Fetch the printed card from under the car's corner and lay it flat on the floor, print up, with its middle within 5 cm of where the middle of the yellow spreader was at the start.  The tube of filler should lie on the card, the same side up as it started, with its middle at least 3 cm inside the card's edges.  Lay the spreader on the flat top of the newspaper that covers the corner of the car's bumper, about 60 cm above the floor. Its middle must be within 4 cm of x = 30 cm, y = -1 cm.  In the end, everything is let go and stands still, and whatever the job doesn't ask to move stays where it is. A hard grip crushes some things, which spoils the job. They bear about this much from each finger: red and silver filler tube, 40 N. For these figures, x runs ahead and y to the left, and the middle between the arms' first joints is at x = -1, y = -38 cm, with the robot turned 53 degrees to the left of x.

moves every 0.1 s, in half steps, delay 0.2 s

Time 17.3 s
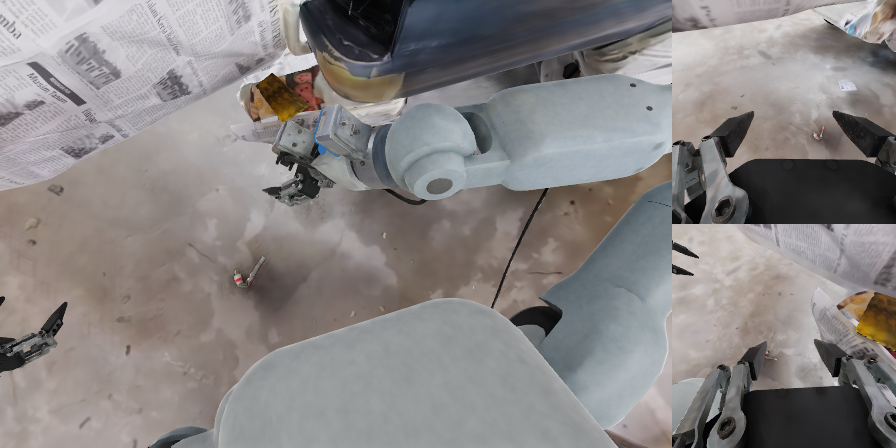C576 R476659314432570520528499596069e617598307 L381670267508560580600500490102e427639134

R515562504503498502505
R521578499498500503500
R513554493
R514554495499498502505
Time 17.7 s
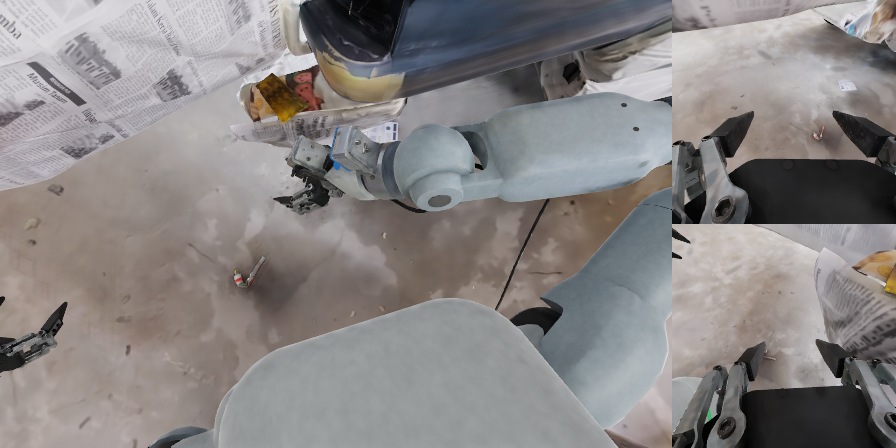C576 R478671314430568520527499596074e620602305 L381670267508560580600500490102e427639134

R513562500502498504505
R521582496498500503500e512528494
R514554498e505514496
R517556501498500503505
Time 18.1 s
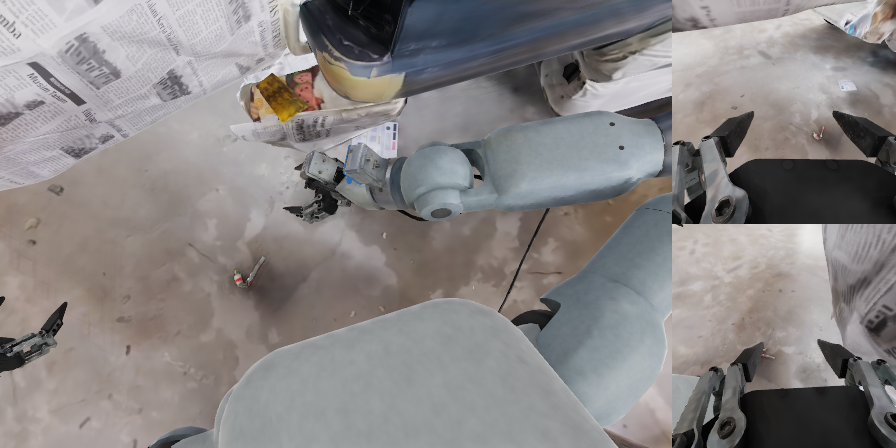C576 R481683314427566519525499597078e622608304 L381670267508560580600500490102e427639134

R514562505501498506505
R522582501498500503500
R514554501
R516556502497500500505
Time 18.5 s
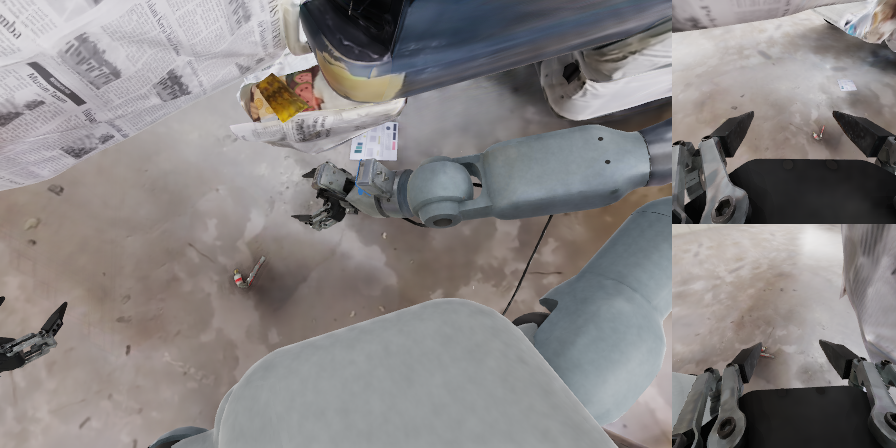C576 R483696314424562519524500597083e623613304 L381670267508560580600500490102e427639134

R514562505502498504505
R521580506500500503500e502540497
R517558501e502532497
R515554504499500502505
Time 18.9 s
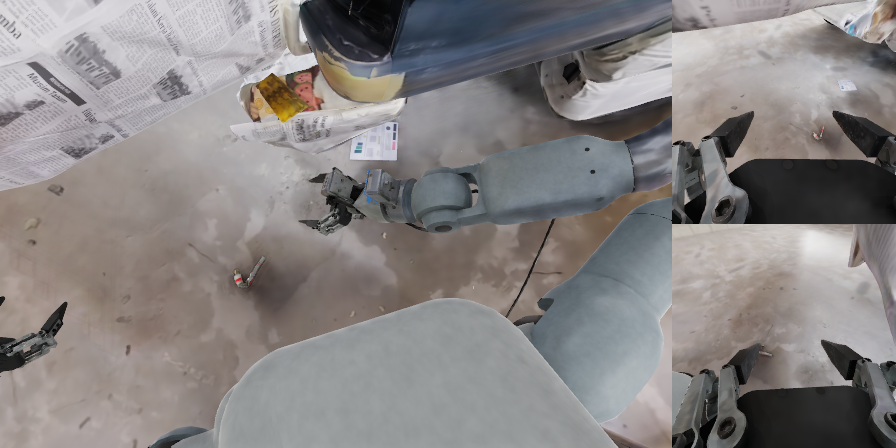C576 R486705315423561518523500597087e624617304 L381670267508560580600500490102e427639134

R512560507501498506505
R520580503499500504500
R516556502
R514556501500500500505
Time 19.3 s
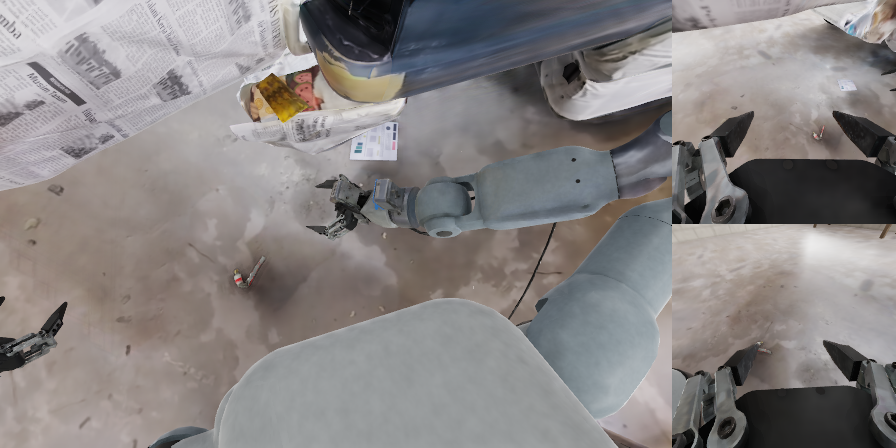C576 R489719316420557518522500598092e623624304 L381670267508560580600500490102e427639134

R512562504502498504505
R519576505500498503500e490542503
R516558505e496532499
R511544506500500503505
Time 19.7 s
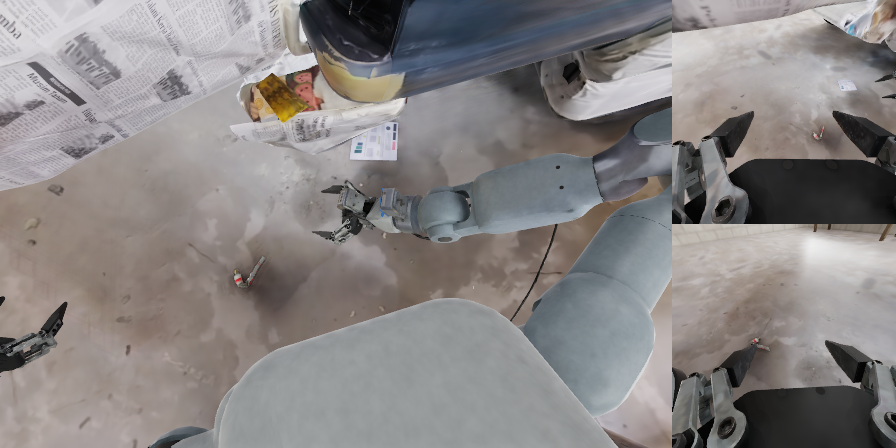C576 R491728316419556517521500598096e621628306 L381670267508560580600500490102e427639134

R505536504502500504505
R510540503
R506532502
R505526504499498502500
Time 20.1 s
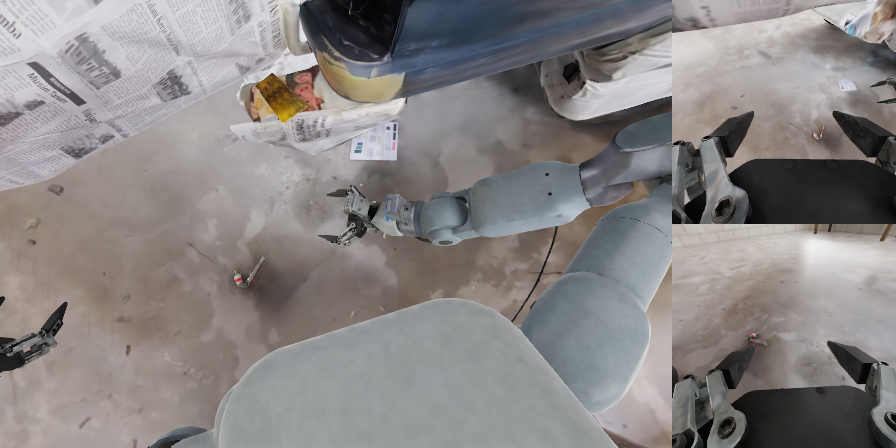C576 R493737316418554517521500598101e620634306 L381670267508560580600500490102e427639134

R503520502
R506520502
R503516500
R503514500502500501500
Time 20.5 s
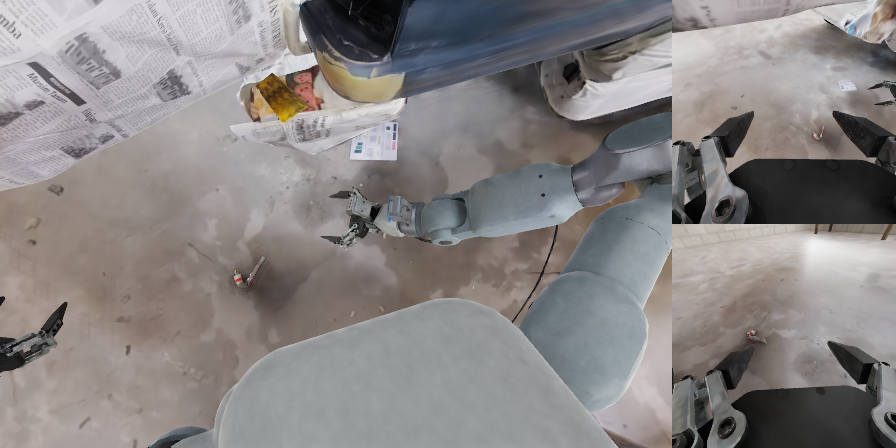C576 R494742317417553517520501598101e618636307 L381670267508560580600500490102e427639134

R502514501
R503514500
R502508501
hold
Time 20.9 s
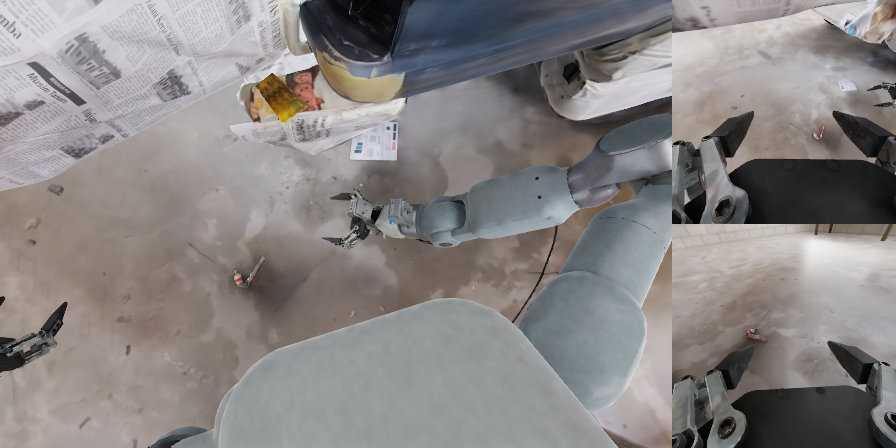C576 R495744317417553517520501598101e618638307 L381670267508560580600500490102e427639134

hold
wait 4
R501506508e496502502
R505522529501506496500e491506506
R514544561500512490500e483514509
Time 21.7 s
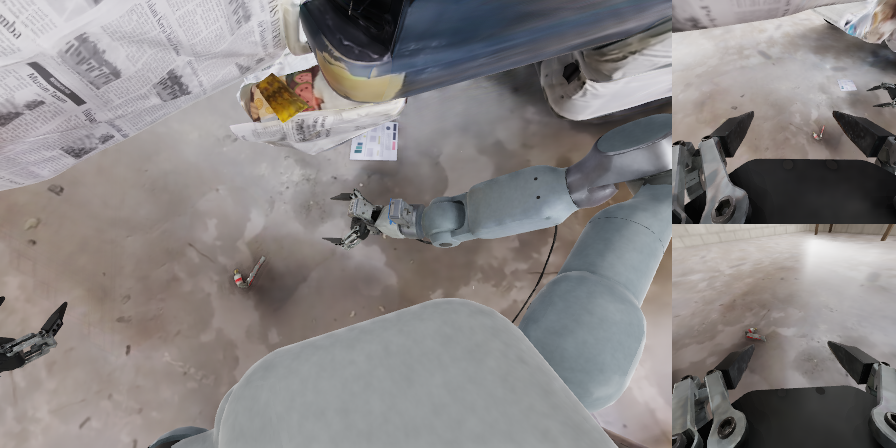C576 R495745317417552517520500598101e616638307 L381670267508560580600500490102e427639134

R522560593500518487500e477518513
R532572623502524484500e469524517
R540580642502530481500e462530516
R545582658501536483500e457534517
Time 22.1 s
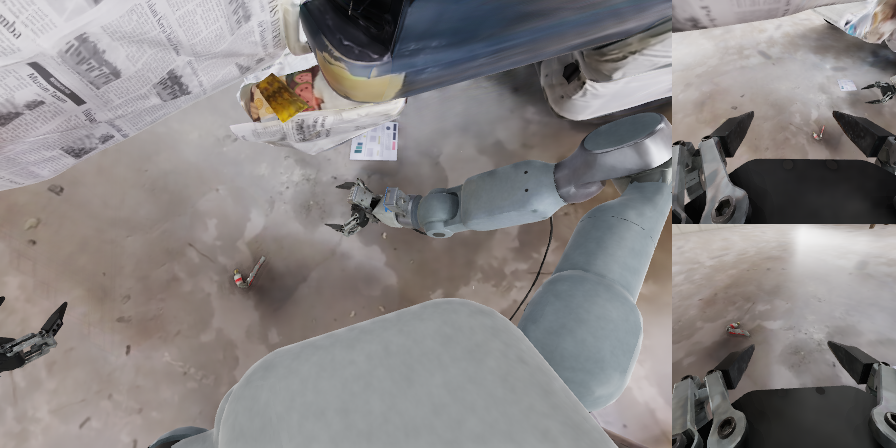C576 R498755331423558525530499595101e613641309 L381670267508560580600500490102e427639134

R551578670501540483500e451538518
R559574673501544483500e445542516
R561566673500546487500e443544512
R564558663499548489500e440546509
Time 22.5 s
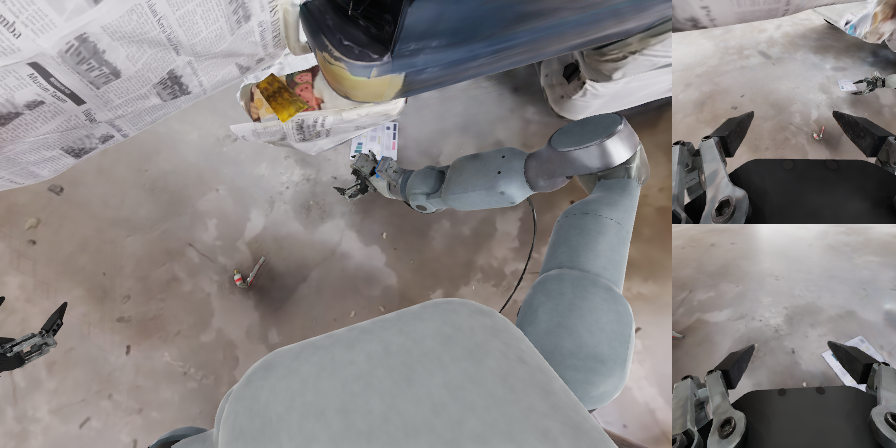C576 R507771361439568542554495584101e604648313 L381670267508560580600500490102e427639134

R570552649496550492500e441546505
R569544634495552496500e440546502
R571540615496550499500e441544498
R567534594496548499500e444542495
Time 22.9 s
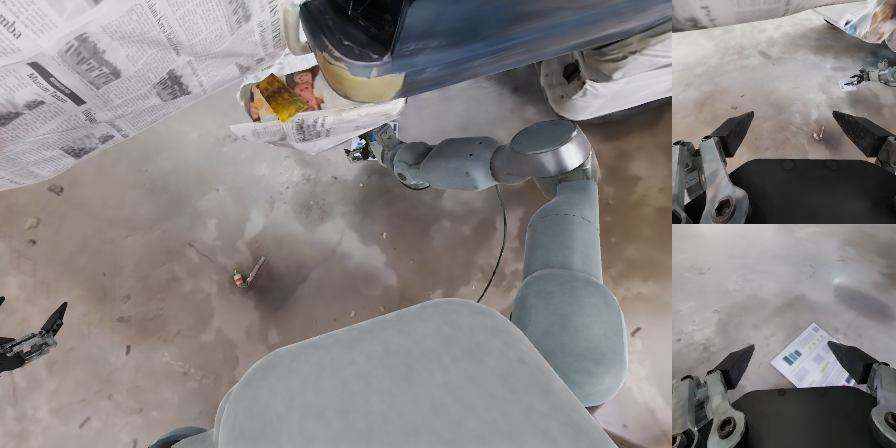C576 R519783392462573557579494561101e592657315 L381670267508560580600500490102e427639134

R562530573494546501500e448538493
R554526554494540505500e453532492
R551524539494534505500e460528492
R545520527495530504500e469522491
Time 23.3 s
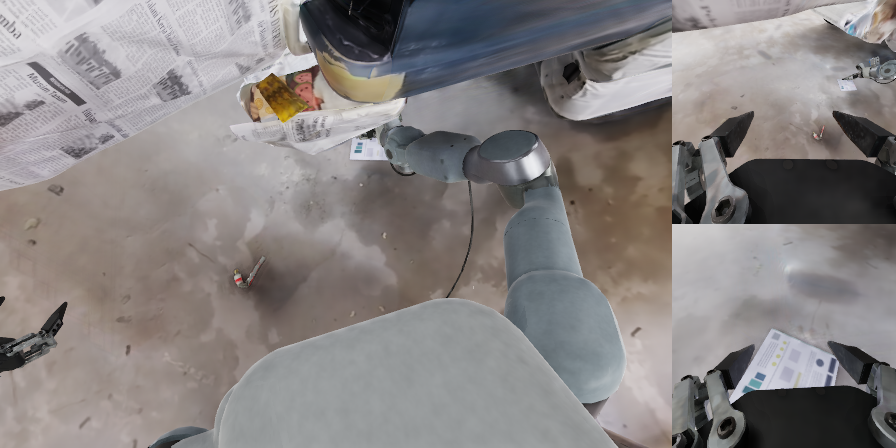C576 R532791409483575563596498529101e580666314 L381670267508560580600500490102e427639134

R529514518496522505500e475518493
R516508509498512503500e485510496
R509504504e494504498
hold
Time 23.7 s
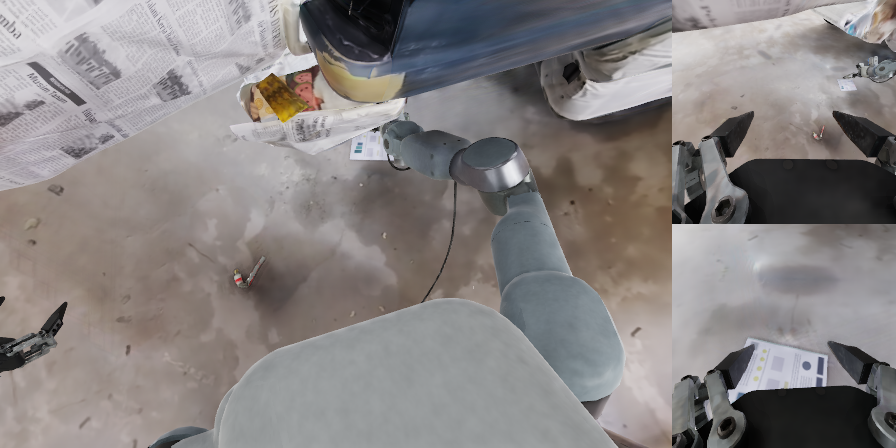C576 R538794413490577563599500514101e575669312 L381670267508560580600500490102e427639134

hold
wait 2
R499502502500500500494
R499506502500500500494
R498510503500500500488
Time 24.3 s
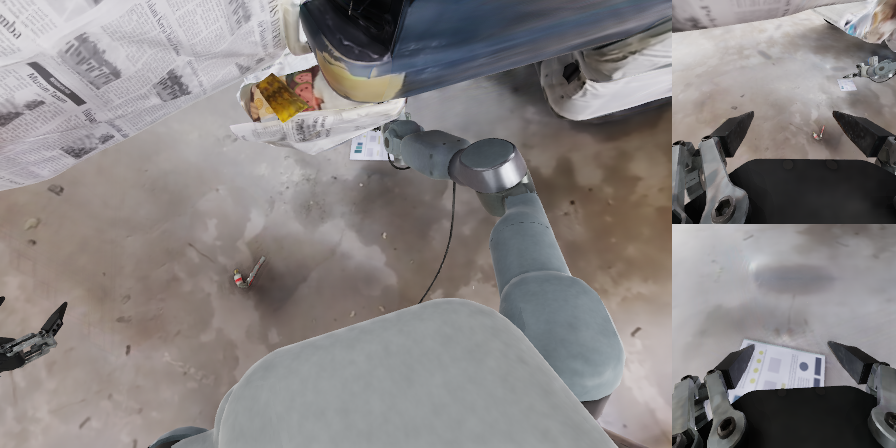C576 R539794414491577563599501513100e574670312 L381670267508560580600500490102e427639134

R498514503500500500488
R499512504500500500488
R503512502500502500488
R505512504500502500488
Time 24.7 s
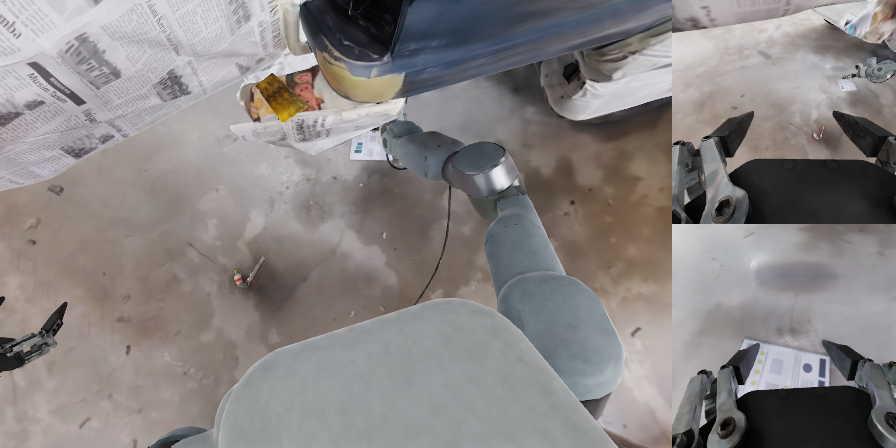C576 R538797414491577563599501514085e570672311 L381670267508560580600500490102e427639134

R502510501500500500488
R503510502500500500488
R504510501500500500488
R503508500501500498488
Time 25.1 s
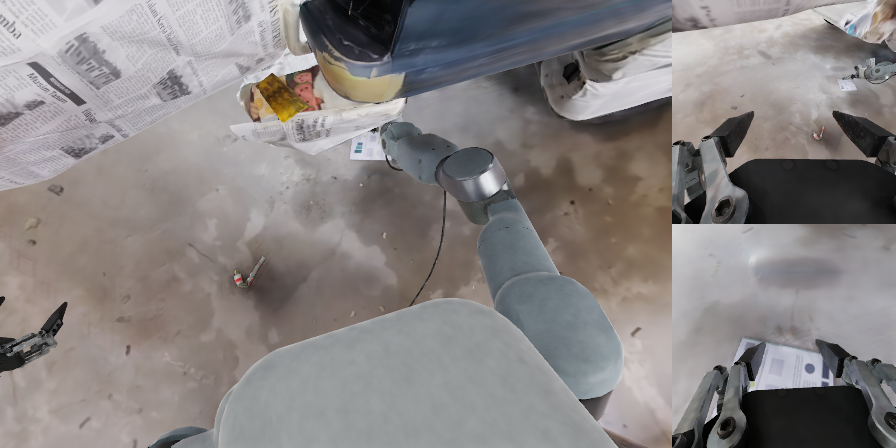C576 R538799414491577563599501513071e567674310 L381670267508560580600500490102e427639134

R504506501501500498488
R502504501500500500488
R500500500
R500500500500500500504
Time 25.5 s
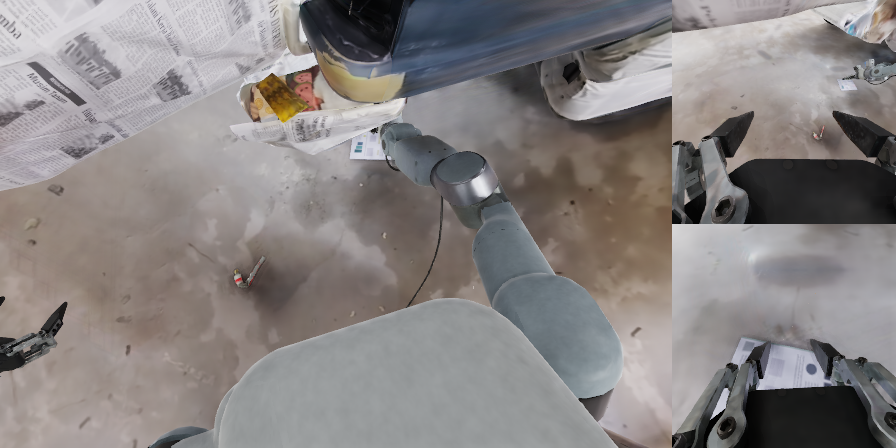C576 R537800414490577563599502514056e564676308 L381670267508560580600500490102e427639134

R505494496500500500507
R504494495500500500506
R500500493500500500488
R498504493501500498488
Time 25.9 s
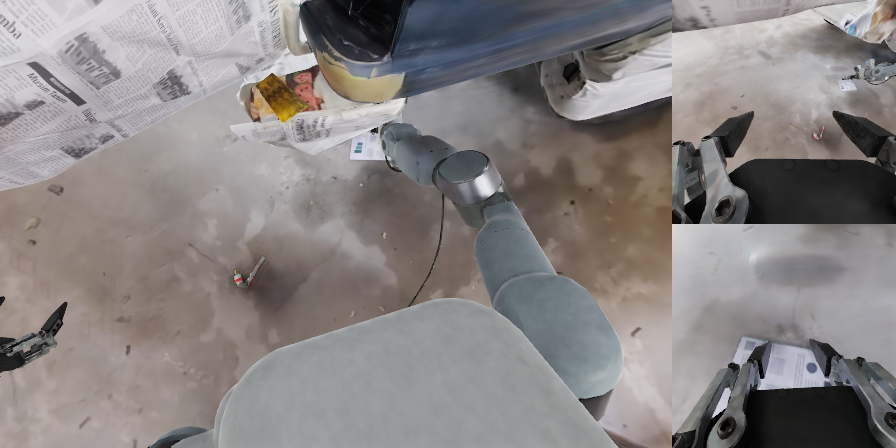C576 R538800413490577563599502513057e566675309 L381670267508560580600500490102e427639134

R499506492500500497488
R506510489500500497488
R509510484497500498488
R511510479492500497488
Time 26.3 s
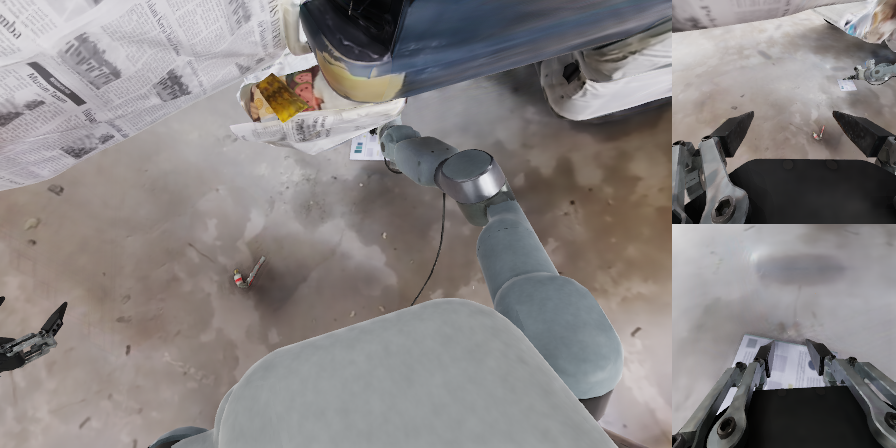C576 R536799413490577563599502513042e567674309 L381670267508560580600500490102e427639134

R515510474491500496488
R513510473492500497488
R508510470491500498488
R504512468488500499488
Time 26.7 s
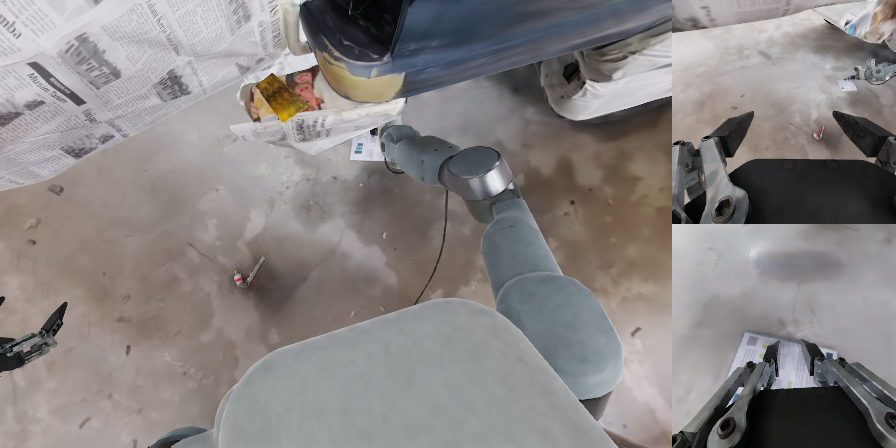C576 R538799411491578561599501513028e570673310 L381670267508560580600500490102e427639134

R502510468488498499488
R499510469491498498490
R498510470491498498492
R499510472491498498495
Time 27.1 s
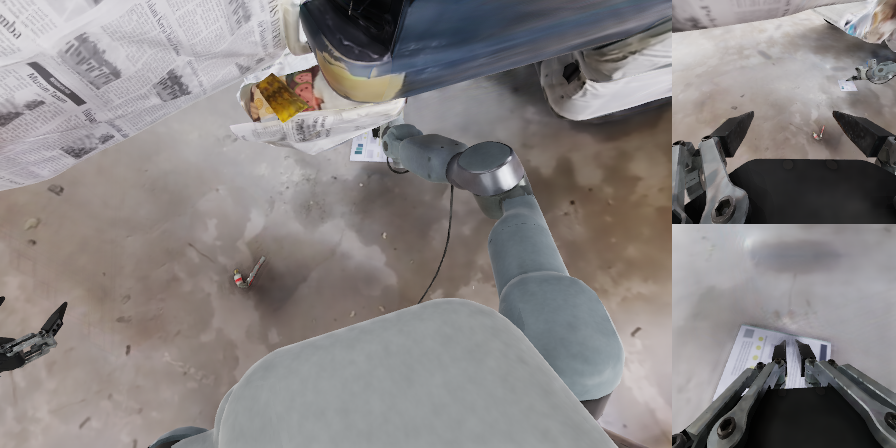C576 R539799407492581557599501512011e574671311 L381670267508560580600500490102e427639134

R503508472491500498496
R505508471491500498500
R505508471491498498500
R505508471491498498500
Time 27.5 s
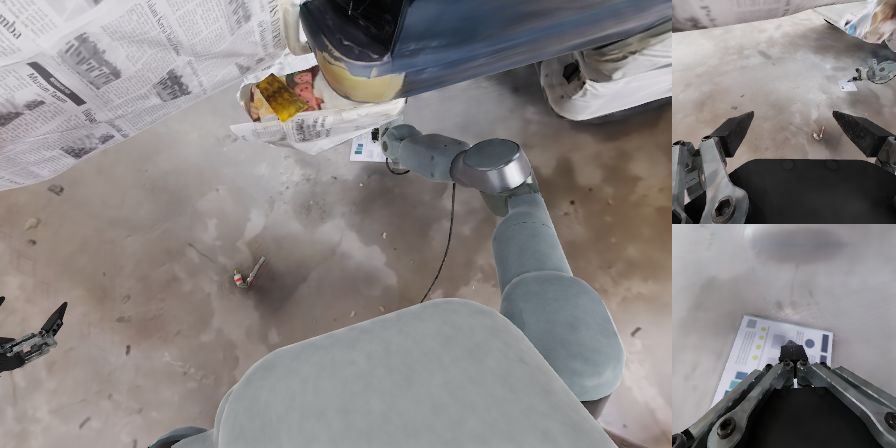C576 R539800404492584554599501512000e576669312 L381670267508560580600500490102e427639134

R503508472491500498504
R503506472491500498500
R503496480493498500514
R501486486496498499506
